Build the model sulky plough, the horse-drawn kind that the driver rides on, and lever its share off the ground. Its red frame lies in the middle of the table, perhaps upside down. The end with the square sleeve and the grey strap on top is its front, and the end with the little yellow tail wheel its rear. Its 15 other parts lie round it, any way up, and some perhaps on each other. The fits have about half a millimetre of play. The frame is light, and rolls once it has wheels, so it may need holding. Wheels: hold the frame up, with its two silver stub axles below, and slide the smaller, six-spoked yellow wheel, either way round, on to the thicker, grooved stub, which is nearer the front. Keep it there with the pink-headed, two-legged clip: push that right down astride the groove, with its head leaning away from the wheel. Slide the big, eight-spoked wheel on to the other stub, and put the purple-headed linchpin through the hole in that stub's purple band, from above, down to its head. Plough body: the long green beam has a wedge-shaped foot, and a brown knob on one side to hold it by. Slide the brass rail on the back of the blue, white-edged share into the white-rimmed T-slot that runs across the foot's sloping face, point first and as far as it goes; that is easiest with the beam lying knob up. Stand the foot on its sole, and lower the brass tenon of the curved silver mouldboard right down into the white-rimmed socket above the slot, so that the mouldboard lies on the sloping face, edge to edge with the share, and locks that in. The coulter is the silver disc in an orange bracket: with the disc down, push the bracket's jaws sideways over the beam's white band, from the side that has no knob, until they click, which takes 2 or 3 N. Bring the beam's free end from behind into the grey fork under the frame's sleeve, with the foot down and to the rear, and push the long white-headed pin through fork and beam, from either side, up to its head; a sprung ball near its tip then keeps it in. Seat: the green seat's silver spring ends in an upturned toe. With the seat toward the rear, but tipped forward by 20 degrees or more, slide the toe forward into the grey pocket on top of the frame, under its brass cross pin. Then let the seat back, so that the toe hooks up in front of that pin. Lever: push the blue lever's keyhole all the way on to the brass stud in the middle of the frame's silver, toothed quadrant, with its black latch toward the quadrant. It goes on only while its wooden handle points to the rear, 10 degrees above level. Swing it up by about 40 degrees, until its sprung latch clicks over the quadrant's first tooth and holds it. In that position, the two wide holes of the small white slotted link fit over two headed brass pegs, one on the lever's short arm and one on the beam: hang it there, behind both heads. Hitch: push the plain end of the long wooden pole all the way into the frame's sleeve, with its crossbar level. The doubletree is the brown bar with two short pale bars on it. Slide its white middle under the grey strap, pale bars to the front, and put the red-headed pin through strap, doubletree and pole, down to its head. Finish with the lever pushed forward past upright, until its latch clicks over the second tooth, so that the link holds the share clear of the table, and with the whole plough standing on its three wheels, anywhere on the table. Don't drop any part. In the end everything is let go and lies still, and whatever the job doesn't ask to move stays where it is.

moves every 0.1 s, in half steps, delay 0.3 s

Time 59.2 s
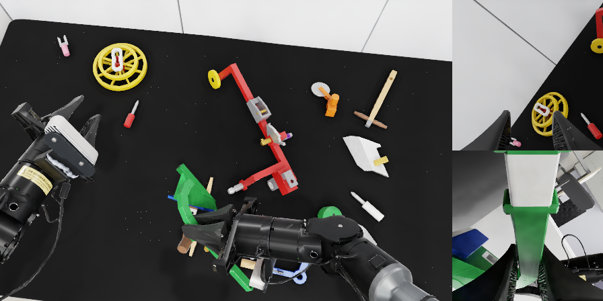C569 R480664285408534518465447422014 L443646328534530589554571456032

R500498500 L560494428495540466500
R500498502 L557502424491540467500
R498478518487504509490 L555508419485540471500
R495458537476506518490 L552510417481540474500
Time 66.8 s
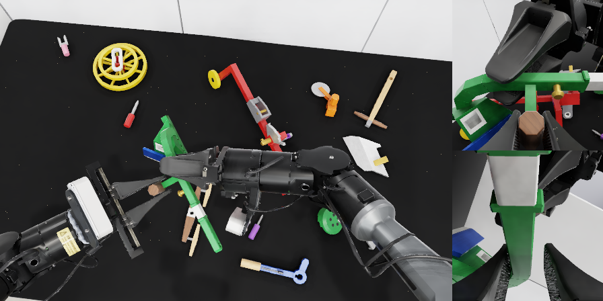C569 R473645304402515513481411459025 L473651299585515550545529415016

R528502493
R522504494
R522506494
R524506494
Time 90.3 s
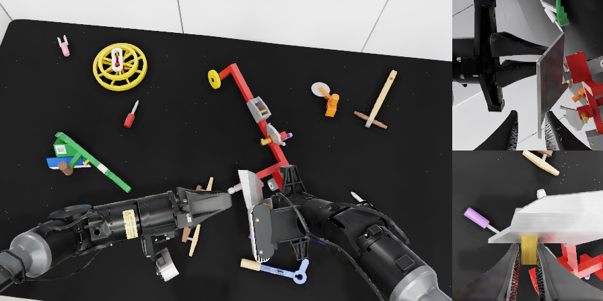C569 R513679298463586536487457589012 L496665296595519523473587541020

R500496504
hold
hold
hold
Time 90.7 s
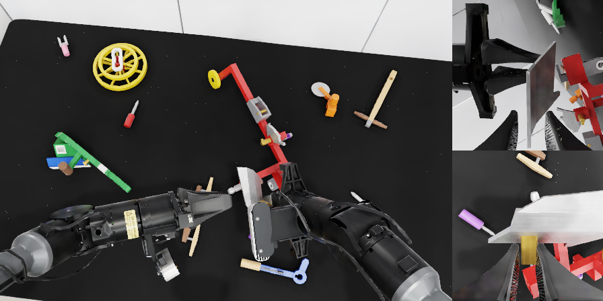C569 R513678299462585537486455588012 L496666296595520523472587541020

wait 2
L514502505
L527504506498498500500
L533504507
L525504508
L519502508
L517502508
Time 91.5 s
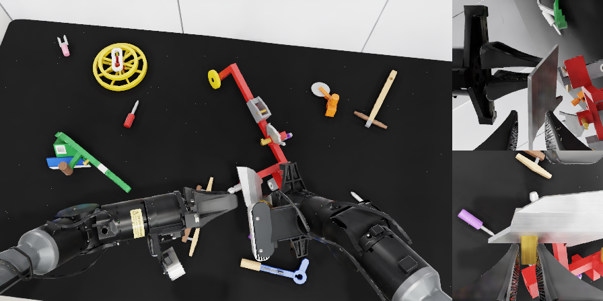C569 R513677299462585538486455588012 L499667296595520522472587541020

L517502508
L511502507
L511502507
L513502507
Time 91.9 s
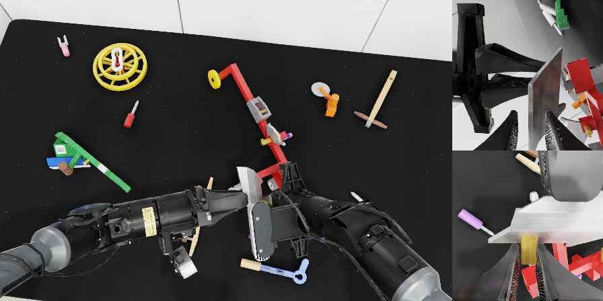C569 R513677299462585538486455588012 L503667297595521523471587541020

L515500507
L509500505
L504500504
hold
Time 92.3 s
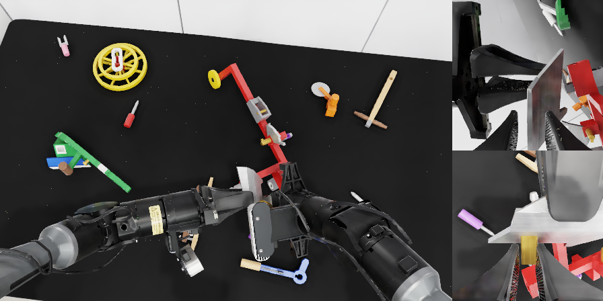C569 R513677299462585538486455588012 L505668297595521523471587541020

hold
hold
L498498502
L498498502500498500480
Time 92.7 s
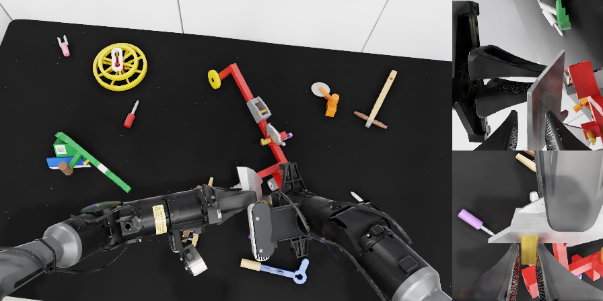C569 R513677299462585538486455588012 L506668298595521523471587541020

L500498502500498500480
L500498500500498500494
L500498500500498500495
L498498500502500500495
L498498500502500500495
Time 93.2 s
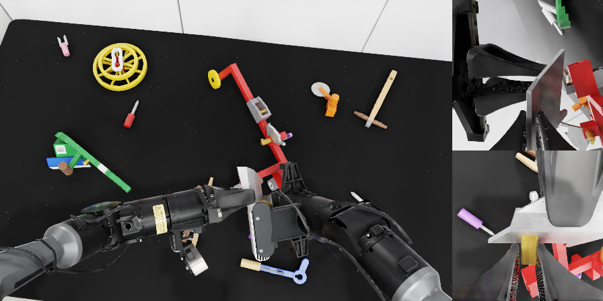C569 R513677299462585538486455588012 L506668298595521524471587540006

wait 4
R500500498500500500514
R500500498500500500512
R500500498500500500509
hold
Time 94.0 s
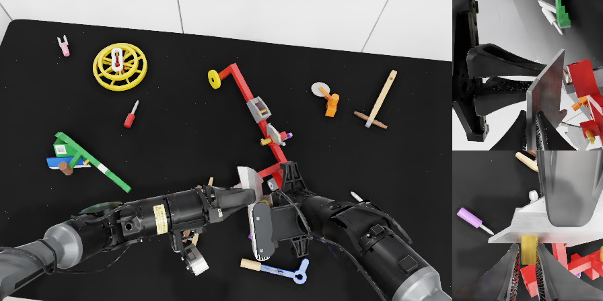C569 R513677299463585538486454588012 L506668298595521524471587540006

hold
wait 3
R504492496
R507484491
R514470483
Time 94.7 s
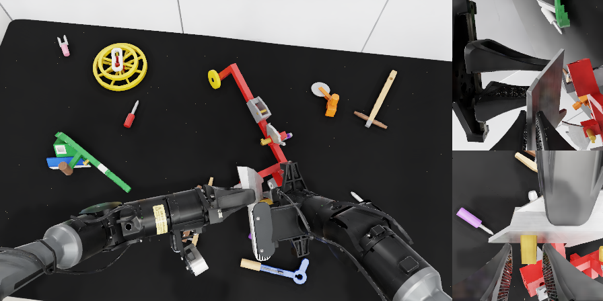C569 R513677299462585538486454588023 L506668298595521524470586541006

R524460476
R520470480
R513486489
R510500497
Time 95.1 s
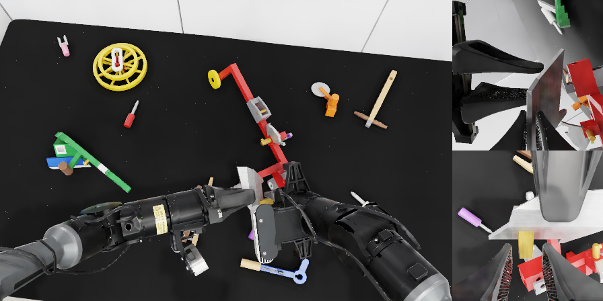C569 R513674298462584539486453587023 L506668298595521524470586541006

R508504499
R508504499
R508504499
R506504499
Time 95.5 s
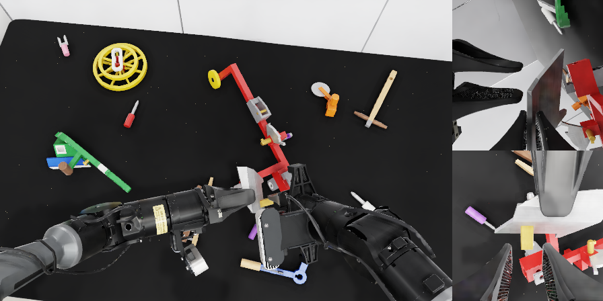C569 R514670296461583539485453587023 L506668298595521524470586541006

R504502500
hold
hold
hold
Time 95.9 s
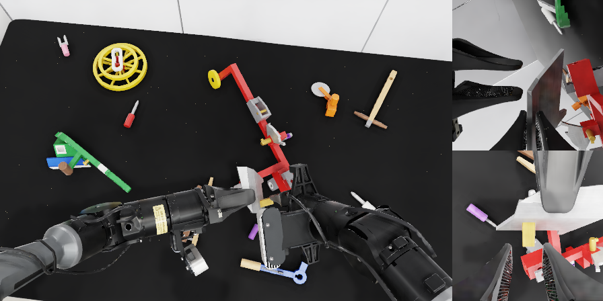C569 R515670296462584538486454588023 L506668298595521524470586541006

hold
L488502527498488504495
L475502557497476510495
L474504561497474512495
L465504574495468514495
L459502580495466514495
L464500570495470513495
